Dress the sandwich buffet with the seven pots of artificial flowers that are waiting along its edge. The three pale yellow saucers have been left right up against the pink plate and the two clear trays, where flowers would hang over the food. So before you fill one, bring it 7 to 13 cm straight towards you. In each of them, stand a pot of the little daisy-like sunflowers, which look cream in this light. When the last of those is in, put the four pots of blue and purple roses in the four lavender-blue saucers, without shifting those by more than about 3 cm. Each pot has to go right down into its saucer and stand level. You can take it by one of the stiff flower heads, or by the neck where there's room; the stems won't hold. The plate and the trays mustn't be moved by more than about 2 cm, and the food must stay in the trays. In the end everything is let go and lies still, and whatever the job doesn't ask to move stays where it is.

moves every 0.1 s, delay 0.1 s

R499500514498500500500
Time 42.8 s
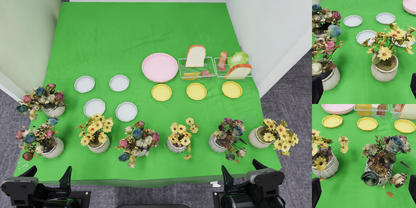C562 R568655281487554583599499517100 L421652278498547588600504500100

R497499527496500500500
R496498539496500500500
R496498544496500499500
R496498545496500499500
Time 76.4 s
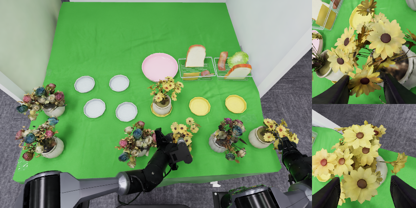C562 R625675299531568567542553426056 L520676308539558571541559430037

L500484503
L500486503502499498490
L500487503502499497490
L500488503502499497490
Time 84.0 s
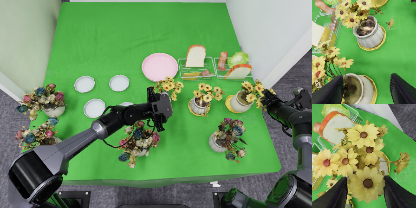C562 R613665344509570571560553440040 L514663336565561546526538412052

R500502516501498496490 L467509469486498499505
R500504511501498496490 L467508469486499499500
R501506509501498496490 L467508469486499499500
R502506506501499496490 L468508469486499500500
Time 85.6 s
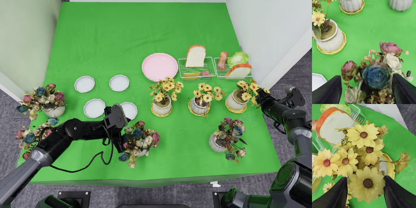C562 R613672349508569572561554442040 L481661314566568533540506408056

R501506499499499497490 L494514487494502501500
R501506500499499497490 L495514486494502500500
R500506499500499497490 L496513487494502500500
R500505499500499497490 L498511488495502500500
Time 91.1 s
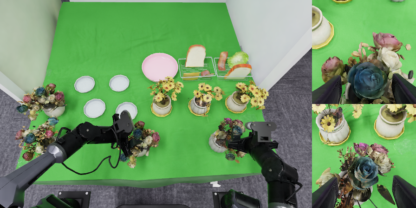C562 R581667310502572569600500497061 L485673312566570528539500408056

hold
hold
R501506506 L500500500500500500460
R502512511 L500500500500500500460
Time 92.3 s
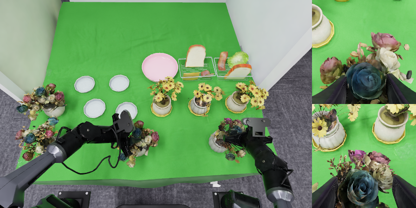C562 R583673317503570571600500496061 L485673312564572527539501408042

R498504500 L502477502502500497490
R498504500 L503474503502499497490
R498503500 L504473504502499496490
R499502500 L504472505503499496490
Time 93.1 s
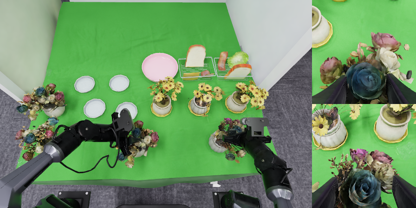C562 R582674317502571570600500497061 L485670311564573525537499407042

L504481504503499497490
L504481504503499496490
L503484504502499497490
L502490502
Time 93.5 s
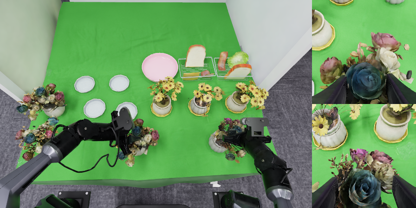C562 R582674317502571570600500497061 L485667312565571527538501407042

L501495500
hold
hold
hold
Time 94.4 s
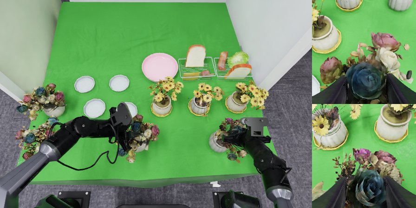C562 R582674317502571570600500496041 L484663316564570531543500410042

R501500500500500500460 L483503543500485501490
R500500500500500500460 L482504545500485501490
R500497501 L483503545501485501490
R501495501501499500490 L482503545501485500490
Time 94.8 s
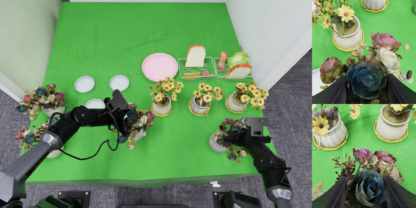C562 R582674317502571570600500496041 L479663329559570540556500417042

R501488501 L482502545501486500490
R501482501 L482502546501487500490
R501476501 L482501546501487501490
R502471503 L482501545501487501490
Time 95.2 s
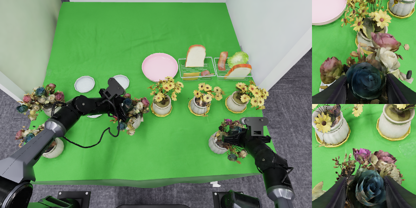C562 R581674317500573568600501499041 L475664342553570548568499426042

R504474504503502499490 L482500545501486501490
R504479504504502499490 L482500545501485501490
R503485504504502499490 L481499545502484500490
R501487504504501499490 L481499546502483500490
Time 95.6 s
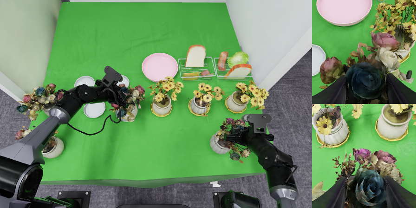C562 R582670316501575566600501498041 L470664356545571554578499437042

R502486504505501499490 L481498546502482500490
R502486505505501499490 L481497546502481500490
R501488504504501500490 L480496546502480501490
R500493503503500500490 L480496546503480501490
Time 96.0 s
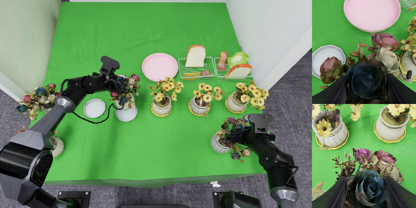C562 R582669317502573568600500497041 L465664369534572561588499453042

R500496502 L480495545503480500490
L481495543502481500490
L482495543502481500490
L482494543502481500490
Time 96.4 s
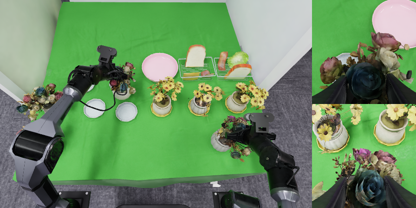C562 R582667317502572569600501497041 L459664383519572567596499473042

L483495539502483500490
L484496535502485501490
L487499529502488501490
L488500525502490501490
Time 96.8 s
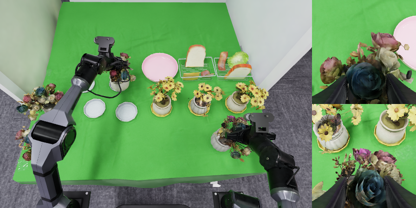C562 R582667317502572569600501497041 L455663395506572569600499492042

L491504519502493501490
L493506514502495501490
L495508509502498501490
L496508507
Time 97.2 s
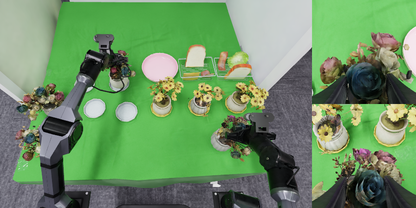C562 R582667317502572569600500497041 L453666400501572569600499500042

L498507506503500502490
L498507506503500502490
L499506505503500501490
L499507505503501501490
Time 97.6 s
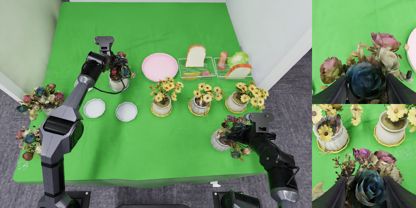C562 R582667317502572569600500497041 L452669400499573569600499502042

L500506505503501501490
L500506505504501501490
L500503505503501501490
L500502504503501501490
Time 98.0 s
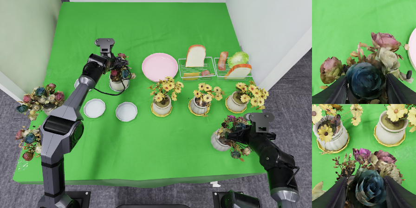C562 R582667317502572569600500497041 L452672401499572569600499502042

L499500503
L500500503
L500498503503501501490
L500497504503501501490
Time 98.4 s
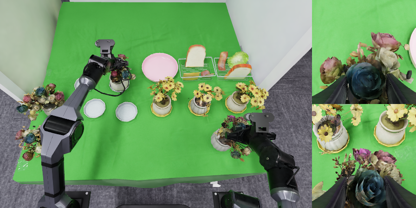C562 R582667317502572569600500497041 L452673401499572569600499502042

L500497503
L500497502
L500498501
hold
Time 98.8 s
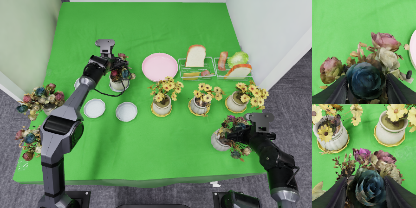C562 R582667317502572569600500497041 L452673401499571570600500501042

hold
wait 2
R487496501500497500490 L500499500500500500516
R474492502500494500490 L500499500500500500516
R464492503500492500490 L500498500500500500514
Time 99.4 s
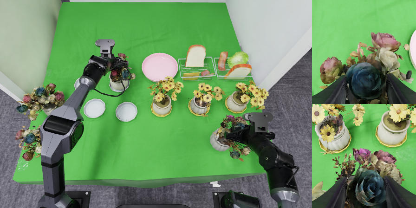C562 R580667318500572569600501499041 L452672402499571571600500501049

R462495503500492500490 L499503499
R461498502500492500490 L499507498
R462500503500493500490 L499508498
R462500504500494500490 L499502492
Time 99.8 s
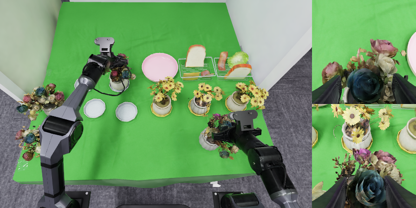C562 R566664318492571570599501511041 L452670402500569572600499501056

R462500505500494499490 L499495486
R461500505499494499490 L499488482
R462501505499495499490 L498482480
R463501504499496498490 L493483480499498500500
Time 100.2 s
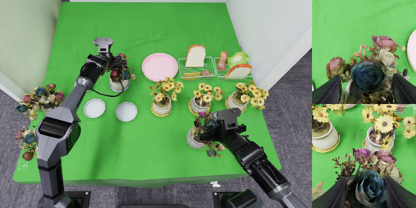C562 R552663320485570569598502520041 L451667399499570571600500501056

R464502504499497498490 L489487480498498500500
R464500505499498497490 L484494480498497500500
R465500505499499497490 L479499481497496500500
R465500506500499497490 L475502483497495500500
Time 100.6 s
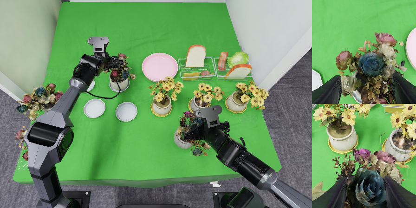C562 R538663321480571567597502526041 L448662393498570571600500503056

R466499506 L473502485498494499500
R466499508500500497490 L473503486499494499500
R466499509500501497490 L474503486499494499500
R466500510501501497490 L474503486499494500500
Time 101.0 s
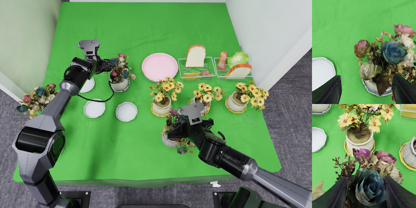C562 R524662322478571567596503529041 L439662388494572569600500509056

R466500511501501496490 L474503486499494500500
R467500513501501496490 L474503486499494500500
R468500514501502496490 L474503486499494499500
R469501516501502496490 L474503486499493499500
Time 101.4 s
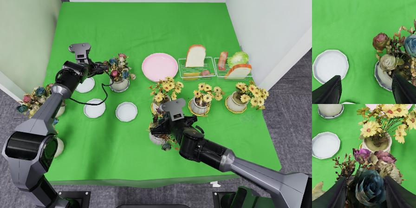C562 R510662326478572566595502530041 L431663383489573568599500515056

R469501518502502496490 L474503486499493499500
R470501520502502496490 L474503486499493499500
R471501522502502496490 L474503485499493500500
R473500524502502496490 L474502485499492500500
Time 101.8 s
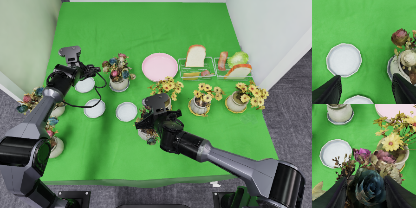C562 R498662331478571566595502530041 L423663379485574566597499523056

R474501525501501496490 L475502485499492499500
R475501526501501496490 L474502485498492499500
R476502528501500496490 L474503485498492499500
R478502530501500496490 L474503484498492499500
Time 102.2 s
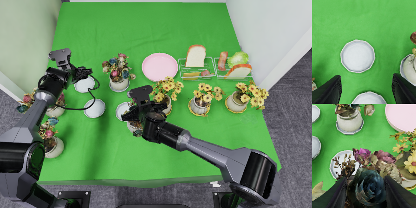C562 R485662338477571567595502531041 L414662375480574564595499531056

R480502532501501496490 L474504482497492500500
R483503534500501496490 L474504482497493500500
R484503533500501496490 L474504482497493500500
R487504531500501496490 L474503481497493499500
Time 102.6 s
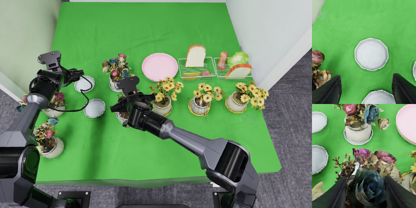C562 R475662348476571567594502533041 L406662370475575561592499538056

R490505528500501496490 L474503481497493499500
R493506523500501496490 L475503481497493499500
R496507520500501497490 L476503481497494499500
R500509515500502497490 L477503480497494499500
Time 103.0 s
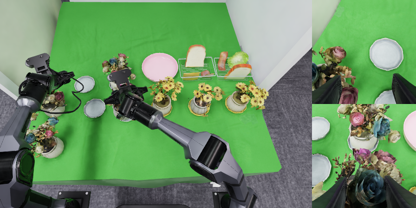C562 R468664356475571566594501534041 L397661366470575559589500545056

R503511512501502497490 L477504480497494499500
R506512508501502497490 L477504480497495499500
R508513507501502497490 L477504481497495499500
R508508506501502498490 L485505486497497499500
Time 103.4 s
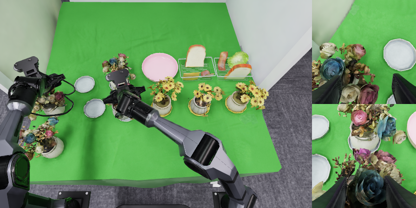C562 R467668357476572565594500534041 L389660360466576556586500551056

R508508506501502498490 L487506488497497499500
R508509506501502498490 L488507488497498498500
R508509506501502498490 L488507488497498498500
R508508506501502498490 L490506490498498499500
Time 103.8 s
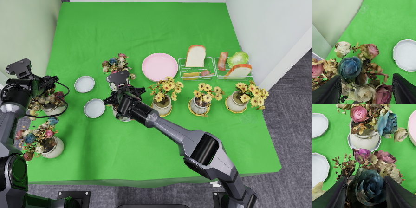C562 R467670358476572565594500534041 L384661358465577554584500554056

R508507506501502498490 L493508493
R508506506502502498490 L494509495
R508506505502502498490 L494509496498499499500
R507506505502501497490 L494510497
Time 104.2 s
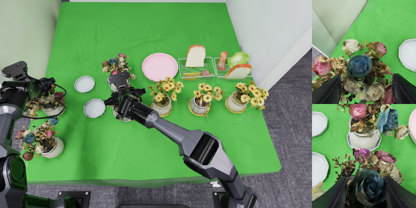C562 R467672358476572566594501534041 L381662356464577553583500556056

R508508505501501497490 L494511498
R508508504500501497490 L494511499
R509508504500502497490 L497511499
R509508504500502496490 L500510499
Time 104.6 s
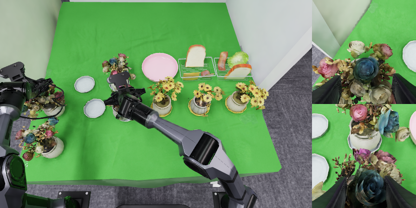C562 R466672358475571566594501534041 L379662355463577552583501556056

R509508503500502497490 L501510499
R509508503500502497490 L501509499
R509508503500502496490 L501509499
R508507503500501496490 L501507499
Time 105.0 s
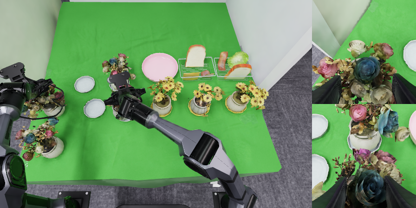C562 R467672358475571566594501534041 L378663355464577552583501556056

R507507503500501496490 L501504500
R506506502500501497490 L500502500
R505505501
R503505500
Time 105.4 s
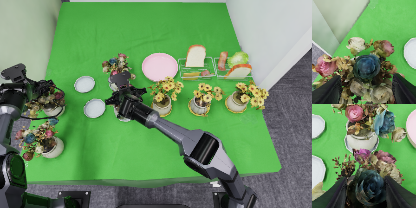C562 R468673359477571567594499533041 L379665355465578551583501556056

hold
R499498499
R500498500
R499498499
R499498499
R499498499
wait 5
R500499500500500500516 L498507503500498500500
R500498500500500500516 L497515507
R500499501500500500514 L495519509
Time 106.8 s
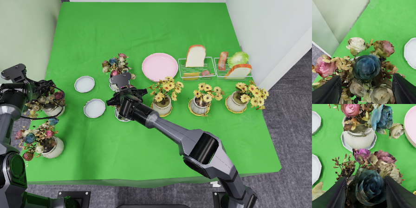C562 R469674359479571567595498532048 L378666355465578551583500556056

L494518510
R502491492 L494515510
R505482483 L492514510
R509475476 L494508507
